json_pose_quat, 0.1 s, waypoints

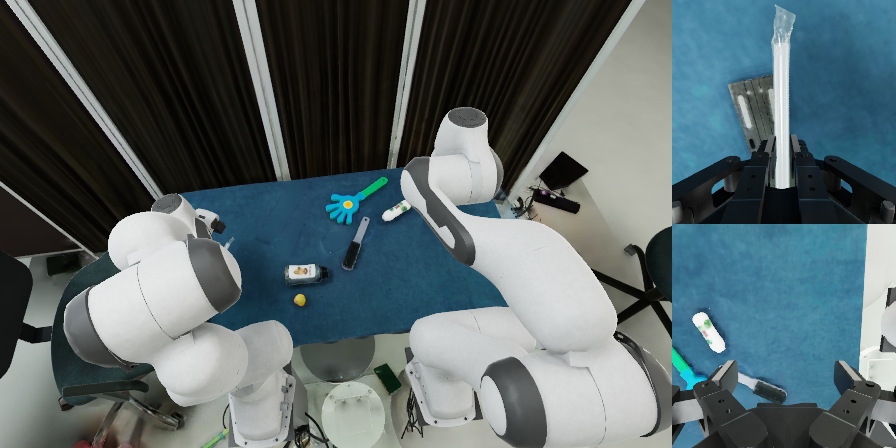R 327 -249 310, -1 -1 -100, -100 0 1, 85. L 332 377 107, -2 -2 -100, -45 -89 3, 13. Camera -176 36 1155, 50 -3 -86, -10 -100 -2
{"right": {"position": [0.327, -0.249, 0.310], "rotation": [0.006, 0.708, -0.706, 0.001], "gripper": 0.085}, "left": {"position": [0.332, 0.377, 0.107], "rotation": [0.014, 0.973, -0.232, -0.007], "gripper": 0.013}}

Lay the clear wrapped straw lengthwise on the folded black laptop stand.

{"left": {"position": [0.273, 0.414, 0.093], "rotation": [0.000, 0.989, -0.146, 0.001]}}
